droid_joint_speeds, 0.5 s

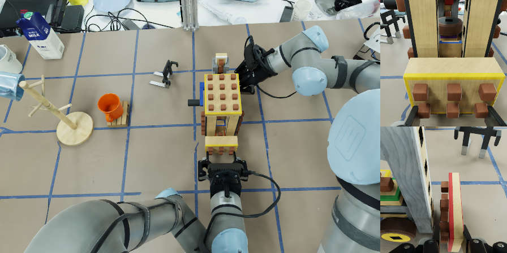R joints 82 -52 92 -124 -45 -100, 671 -135 58, 0 72 -70, 100 -1 -1, 27. L joints -142 -132 -121 31 131 -31, 416 -82 69, 87 -2 -50, -3 -100 0, 78. Camera 177 -20 802, 42 4 -91, -2 -100 -5

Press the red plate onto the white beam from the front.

[0.01, -0.02, 0.04, -0.01, -0.01, -0.01, 1.00, 0.00, 0.00, 0.00, 0.00, 0.00, 0.00, 0.57]
